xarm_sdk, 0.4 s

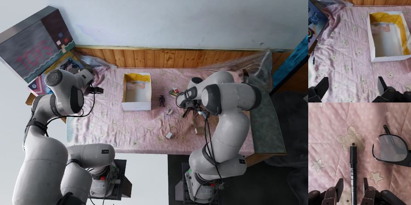R 487 -254 38, 0 0 -100, -47 -88 0, 40. L 351 356 398, 47 -3 -88, 0 -100 4, 89. Camera -194 -16 1157, 55 2 -84, 5 -100 1
right.set_servo_cartesian([486.8, -254.2, 38.2, 179.8, -0.1, -28.2])
right.set_gripper_position(383)
left.set_servo_cartesian([350.9, 356.2, 398.0, 177.6, -28.1, 1.3])
left.set_gripper_position(850)

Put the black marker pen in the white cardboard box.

right.set_servo_cartesian([488.0, -254.6, 23.0, 179.7, -0.2, -28.2])
right.set_gripper_position(390)
